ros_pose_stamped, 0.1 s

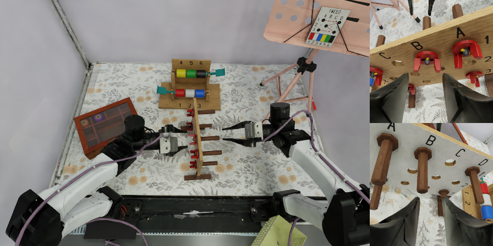R 228 -102 199, 1 99 -16, 88 6 46, 30. L 206 45 200, 15 -97 -20, -90 -5 -43, 47. Camera -125 44 896, 50 0 -87, 1 -100 1
right_pose: {position: {x: 0.2284, y: -0.1020, z: 0.1992}, orientation: {x: -0.397, y: -0.651, z: -0.557, w: 0.329}}
right_gripper: {position: 0.0296}
left_pose: {position: {x: 0.2060, y: 0.0450, z: 0.1995}, orientation: {x: 0.461, y: -0.623, z: 0.561, w: 0.291}}
left_gripper: {position: 0.0474}

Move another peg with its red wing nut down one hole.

right_pose: {position: {x: 0.2217, y: -0.1011, z: 0.1891}, orientation: {x: -0.398, y: -0.651, z: -0.551, w: 0.338}}
right_gripper: {position: 0.0300}
left_pose: {position: {x: 0.2077, y: 0.0480, z: 0.1906}, orientation: {x: 0.466, y: -0.621, z: 0.566, w: 0.277}}
left_gripper: {position: 0.0476}
